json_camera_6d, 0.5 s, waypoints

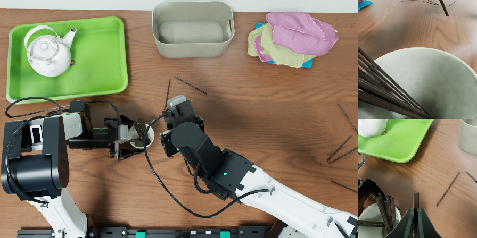R -27 -1 751, -46 -52 72, 88 -39 28, 3. L -108 56 866, 96 2 27, 7 94 -32, 66. Camera 904, 3 -33 -94
{"right": {"position": [-0.027, -0.001, 0.751], "rotation": [-0.140, -0.757, -0.638, 0.877, -0.394, 0.275], "gripper": 0.003}, "left": {"position": [-0.108, 0.056, 0.866], "rotation": [0.264, -0.327, -0.907, 0.067, 0.945, -0.321], "gripper": 0.066}}

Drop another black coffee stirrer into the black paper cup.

{"right": {"position": [-0.111, -0.001, 0.738], "rotation": [-0.183, -0.567, -0.803, 0.787, -0.574, 0.226], "gripper": 0.000}, "left": {"position": [-0.108, 0.056, 0.866], "rotation": [0.264, -0.329, -0.907, 0.067, 0.944, -0.323], "gripper": 0.065}}
